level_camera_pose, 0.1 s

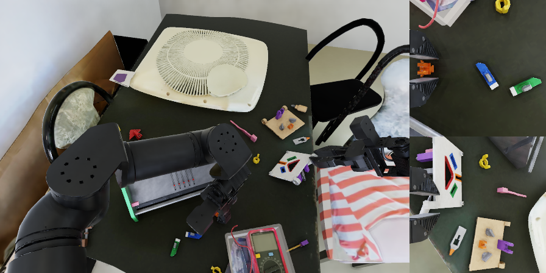R 378 679 393, -45 79 41, 68 0 74, 29. L 36 727 219, 0 100 -1, -74 0 68, 30. Camera 750, 0 82 58, 100 0 0
R595670348455579541568500574029 L509682305500600499426500568030

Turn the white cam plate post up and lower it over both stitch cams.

R595670348455579542568500574026 L509682305500600499426500567030
